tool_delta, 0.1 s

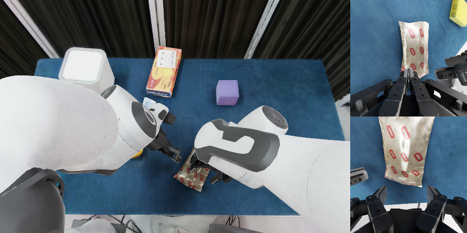R 89 792 113, -40 88 -25, 87 27 -42, 68. L 2 799 168, 52 79 -31, 68 -61 -41, 1. Camera 865, 0 93 36, 100 0 0

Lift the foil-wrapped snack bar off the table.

R501499504499499498500 L501500504499500499499
